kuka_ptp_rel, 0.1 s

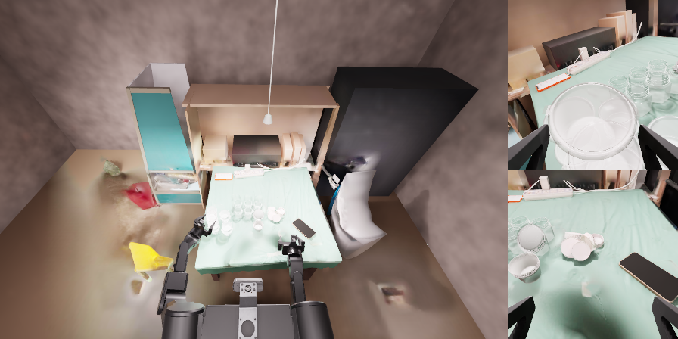R joints 3 6 -2 -113 -6 -2 42, 438 -231 192, 93 0 -38, 0 -100 -1, 99. L joints 21 -23 -7 69 9 -31 3, 576 251 165, 88 -47 -10, -48 -85 -21, 74. Camera -76 -3 1305, 69 -2 -72, -1 -100 2

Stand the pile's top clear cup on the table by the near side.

L: PTP_REL {A1 0.32, A2 0.16, A3 -0.20, A4 -0.57, A5 -0.10, A6 0.03, A7 0.20}
L: GRIP(72.5)
